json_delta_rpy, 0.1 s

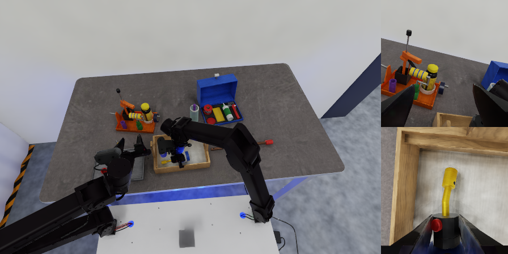R 260 34 36, -11 25 -96, 98 16 -7, 29. L 244 172 263, 98 -6 -18, -1 -96 29, 65. Camera -127 -16 881, 55 -4 -83, -8 -100 -1

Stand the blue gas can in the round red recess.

{"right": {"position": {"x": 0.2, "y": -1.6, "z": 14.7}, "rotation": {"roll": 0.2, "pitch": -0.1, "yaw": 0.1}, "grip": 0.00}, "left": {"grip": 0.76}}
